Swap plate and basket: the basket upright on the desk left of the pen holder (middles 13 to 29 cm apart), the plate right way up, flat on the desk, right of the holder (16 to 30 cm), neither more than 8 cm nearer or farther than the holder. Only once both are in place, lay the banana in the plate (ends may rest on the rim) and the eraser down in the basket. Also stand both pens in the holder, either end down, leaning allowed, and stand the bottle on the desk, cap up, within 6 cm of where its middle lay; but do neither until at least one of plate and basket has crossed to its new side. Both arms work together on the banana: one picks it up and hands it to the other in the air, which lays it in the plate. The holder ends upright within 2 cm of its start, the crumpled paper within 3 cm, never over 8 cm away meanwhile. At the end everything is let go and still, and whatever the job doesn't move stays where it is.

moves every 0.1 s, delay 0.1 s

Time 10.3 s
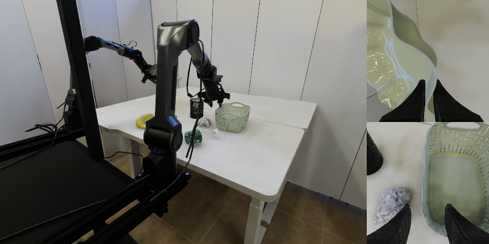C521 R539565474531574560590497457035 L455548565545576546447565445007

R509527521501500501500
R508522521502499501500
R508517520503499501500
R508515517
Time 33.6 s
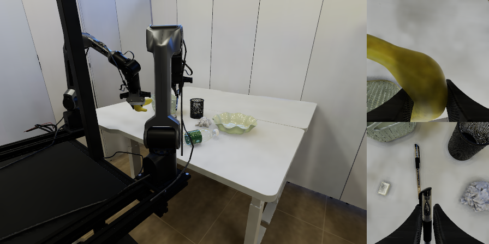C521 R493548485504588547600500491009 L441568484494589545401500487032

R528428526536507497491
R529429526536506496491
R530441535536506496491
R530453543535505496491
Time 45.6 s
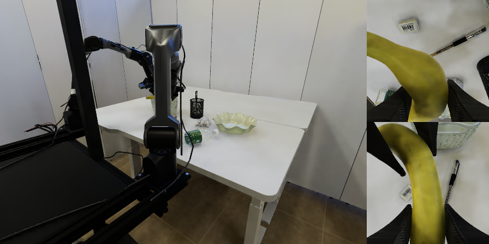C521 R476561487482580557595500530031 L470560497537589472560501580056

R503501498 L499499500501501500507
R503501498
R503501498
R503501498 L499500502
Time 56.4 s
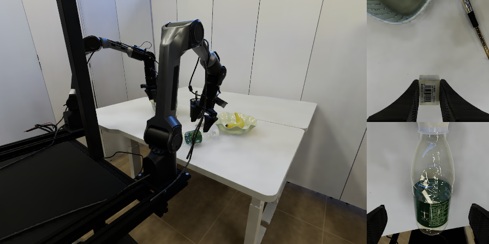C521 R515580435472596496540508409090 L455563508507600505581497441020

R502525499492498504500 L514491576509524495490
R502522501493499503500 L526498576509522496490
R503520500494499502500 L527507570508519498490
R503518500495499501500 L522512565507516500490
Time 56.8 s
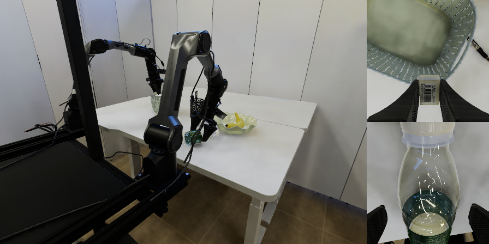C521 R515588434466593487540502408090 L462560533516598512563499423020

R504510500497499500460 L515520551505512501490
R504504501499499499460 L509527539503509502490
R505500502500499498460 L504540523500505503490
R504499501500499498460 L503548514499503503490
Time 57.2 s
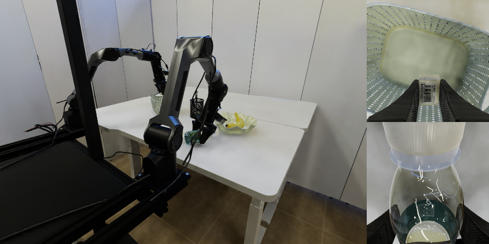C521 R514591434465592484541500409061 L466565546516598514554503416020

R504499501501499498460 L503554508498501503490
R504499501501499498460 L501558505497500503490
R504499501 L499553504497499503490
R504499501 L498547504
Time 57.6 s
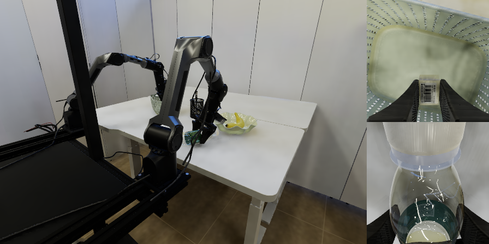C521 R514591434465592484541500409060 L467580548513598512552503415020

R504499501 L498530504
R504499501 L498518504
R504489502503499497490 L498510504
R504479502506499496490 L498508504
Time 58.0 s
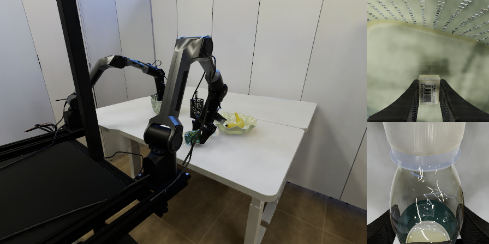C521 R514591434465592484541500409060 L467588548512599511552503415020

R505465503511500494490 L497508503
R503455503514500493490 L497508503
R501446503518500492490 L497508503
R501441502521500491490 L497508503
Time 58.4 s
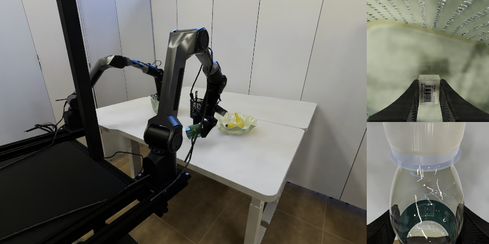C521 R516580435474596495542507410060 L467588548512599511552503415020

R500447502519500492490 L497508503
R499456502516500494490 L497507502
R499473502511500497490 L498507502
R499485501507501499490 L498506501
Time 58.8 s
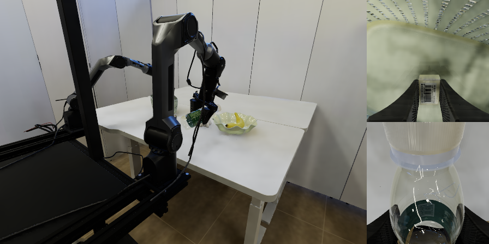C521 R516566435482598511544518412060 L467588548512599511552503415020

R499491502504501500490 L498506501
R500492503503501500490 L498506502
R500492504504501500490 L498506502
R500492503504501500490 L498506502
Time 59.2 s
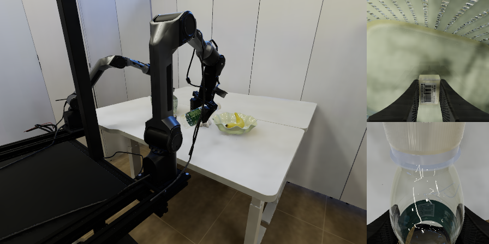C521 R516566434481598511544518412060 L467589548512599511552503415020

R500492504504501500490 L498505502
R501492503504501499490 L498506501
R501492503504501499490 L498505501
R501492504504501500490 L499504501
R501492504503501500490 L499504501
R501492504503501499490 L499504501
R501492504504501499490 L499503501
R501492504504501500490 L499503501
R501492504504501499490 L499503501
R501492504504501499490 L499503501
R501492504504501499490 L499503501
R501492504503501500490 L499503501
R501492504503501500490 L499503501
R501492504504501499490 L500502500
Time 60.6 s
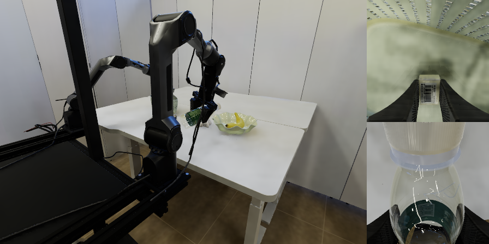C521 R516566434481598511544518412060 L467590548512599511553503415020

R501492504504501499490
R501492504504501500490
R501492504503501500490
R501492508509497496490 L500501500500500500519
R500493512515494492490 L500500500500500500519
R501491516523490486490 L500500500500500500515
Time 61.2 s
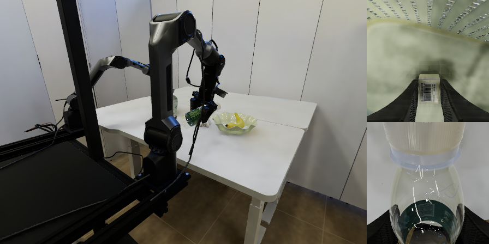C521 R516566434482598512545519413060 L467590548512599511553503415030

R503489520529487481490
R508489521529487476490 L499485500
R513490520528488472490 L499470499
R522494517525492468490 L499452499501500499500
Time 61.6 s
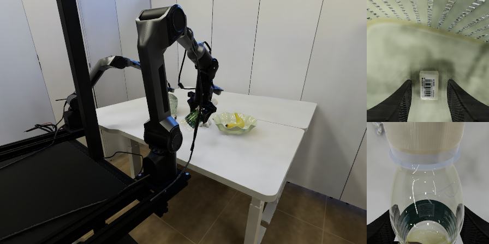C521 R516566438500593537563529428060 L466589548511599510553503415038

R529497515523495466490 L500437500502500498500
R533497514521497465490 L502436498504503497505
R534496513520498463490 L503442494504506497505
R527491515521497465490 L507457482505517499500
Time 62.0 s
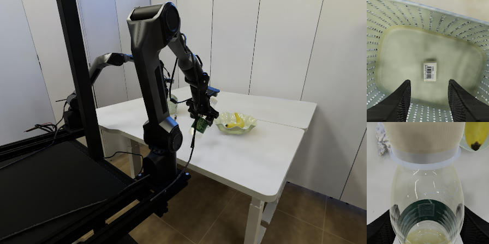C521 R522571439526580553576517437060 L466571549514598512552503415042

R521488516522496467490 L513467472507527501500
R506484518524492472490 L518472461510539503500
R494479519526489475490 L518473453513546504500
R487477518525488481490 L516475450514550505500
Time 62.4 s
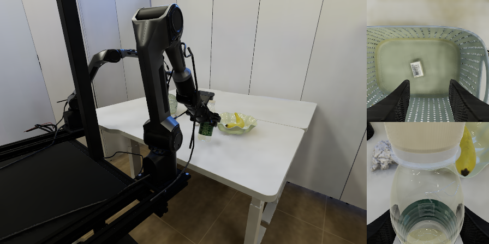C521 R524573441542559569584503446060 L472563538517598513518510402042

R484477516523489485490 L516475451515550504500
R489485513518493490490 L516481452514551505500
R494493510514496493490 L516487453514551506500
R500498508510498495490 L517497453513551508500
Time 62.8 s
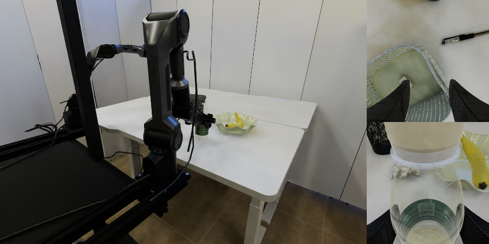C521 R519573443540545580589501455060 L478558522521597515461522410042

R502500507509499496490 L518505453513551509500
R503496506507500497490 L517512453512551510500
R502495504505500498490 L517519452511551511500
R501496502503500499490 L514524453510549512500
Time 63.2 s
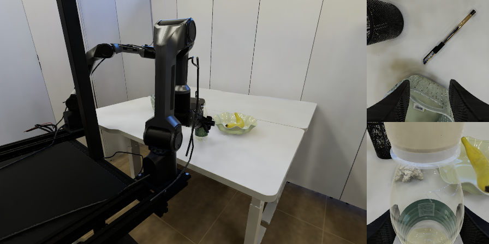C521 R519573445540540583590501456060 L485560506520597514418525449042

R502496501503500499490 L512525454510547512500
R501495501 L509520464509539510500
R501495501 L506515472507530508500
R502496501 L503507485505518505500
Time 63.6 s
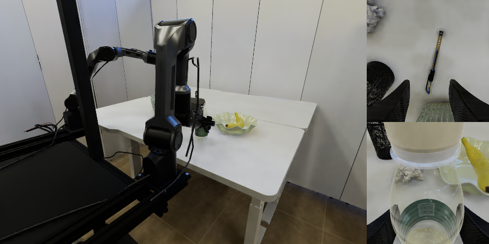C521 R519573445540539583590501456060 L488567494516598513402517489042

R502496501 L502502494503509502500
R501495501 L501498499502503500500
R501496501 L501497500
R502496501 L501497500
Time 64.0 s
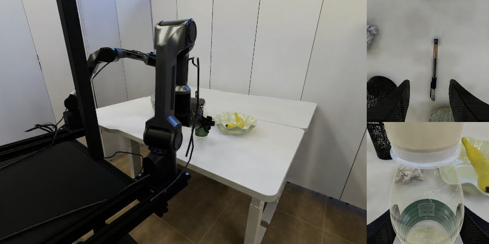C521 R519573445540539583590501456060 L489569491514598514401515500042

R502496501 L501497500
R501495501 L501497500
R502495501 L501497500
R502496501 L501497500
R501496501 L501497500
R501495501 L501498499
R501495501 L501498499
R502496501 L501498499
R502496501 L501498500
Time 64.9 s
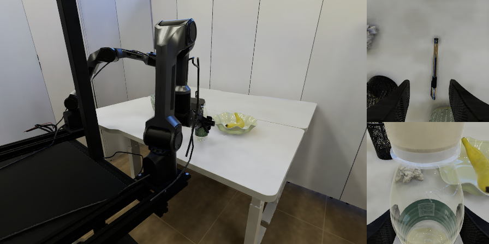C521 R519573445540539583590501456060 L489569491514598515401514501042

R502496501 L501498500
R501495501502501499531 L501513501500500504500
R502495501502501499531 L501527502499500508500
R502496501502501499525 L499540502498500511500
R503496500502501499506 L497546503498500512500
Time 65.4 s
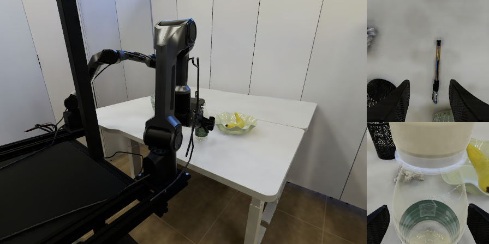C521 R519573445539539583590501457089 L490575491510598514401510501042

R500487494 L496539504498500509500
R496478487501501500500 L496531504499499506500
R492469477 L498525504499499503500
R489467470 L499523504
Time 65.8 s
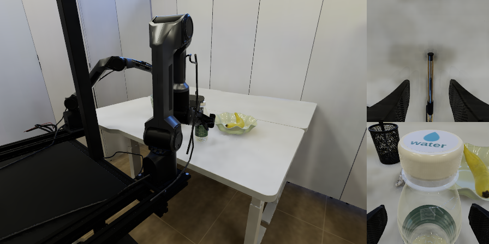C521 R518568443540537584590501457090 L489586492502599514400502502042

R488469472498501501510 L499523504
R489471476497500501510 L498523504
R491473480495500503505 L497517503
R492471483494500503500 L497510503
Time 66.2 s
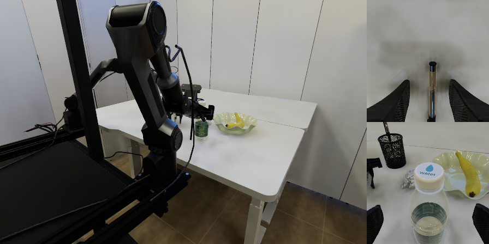C521 R514556434539539583590502457099 L490592492502599513400502502042

R492470482493500504500 L496508503
R492471478492501503500 L496508502
R493477478493501503500 L497508503499499501460
R494482479495501502500 L496508503499499501460
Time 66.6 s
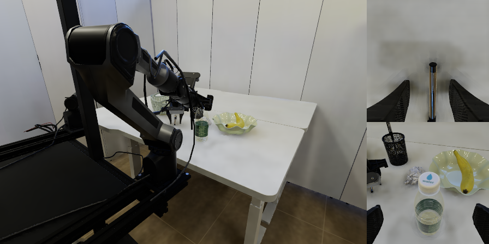C521 R511547428538547580590502456099 L490592492502599513400502502028

R496488487 L496508503499499501473
R498493494 L496508502499499502493
R500495498 L496508501499499502494
R501494500 L496508501499499502494
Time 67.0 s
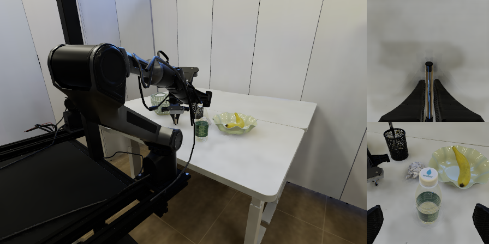C521 R509546425537550578590501457099 L490592493503599513400502502007

R502494500 L496508501499499502494
R502494500 L496508502
R502494501 L496508502
R501494501 L496508501
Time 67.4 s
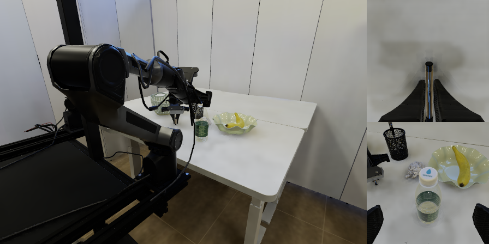C521 R510546425537550578590501457099 L490592493503599513400502502007

R501494501 L496497501
R501494501 L496487501
R501494501 L496475501500499500494
R501494501 L498465501500499498494
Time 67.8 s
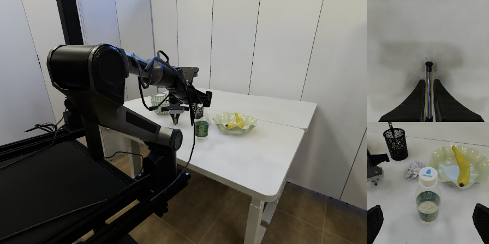C521 R510546425537550578590501456099 L489591493501599513400501502007

R501494501 L500452501500499494494
R501494501 L501443501501500492494
R501494501 L500447500501500492494
R501494501 L498456499501500493494
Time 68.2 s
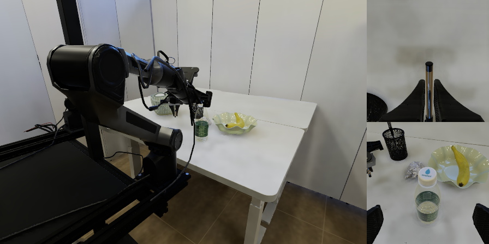C521 R510546425537550578590501456099 L489577493508599514400508501007

R501494501 L498472498500500495494
R501494501 L498484498
R500494501 L497493498
R501494501 L497495498
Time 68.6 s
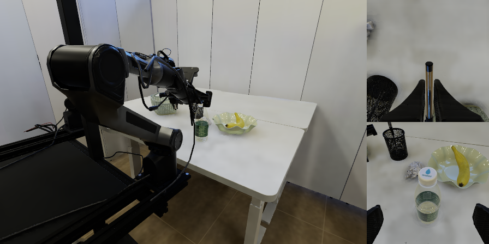C521 R510546425537550578590501456099 L490571493512598515401512501007

R501494501 L497495498
R501494501 L498495498
R501494501 L498494498
R501494501 L498494498
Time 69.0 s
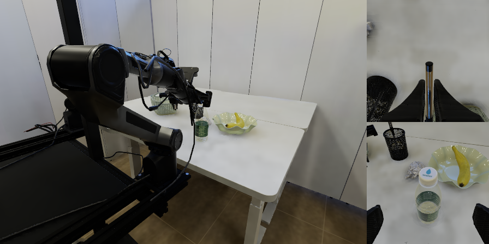C521 R510545425537550578590501457099 L490571493512598515401512501007

R501494501 L498494498
R501494501 L498494498
R501494501 L498494498
R501494501 L498494498
R501494501 L498494498
R501494501 L498495498
R501496500 L498497498
R501497500 L498499498
R501497500
